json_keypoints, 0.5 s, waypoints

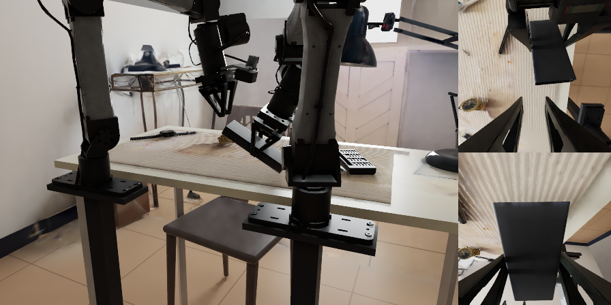R 199 -71 72, 0 47 -88, -99 -10 -6, 71. L 225 29 145, 3 -23 -97, -100 -3 -2, 36. Camera -556 -332 279, 88 39 -27, 41 -91 0
{"right": {"points": [199.4, -126.8, 178.4, 244.6, -65.9, 74.9, 154.4, -75.4, 69.8]}, "left": {"points": [222.0, 56.5, 261.3, 197.6, 28.5, 143.9, 253.1, 29.9, 145.2]}}

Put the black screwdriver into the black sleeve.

{"right": {"points": [199.4, -126.8, 178.4, 224.4, -68.1, 73.7, 174.7, -73.4, 70.9]}, "left": {"points": [294.0, 66.1, 226.9, 256.2, 18.2, 120.1, 309.0, 6.2, 120.5]}}
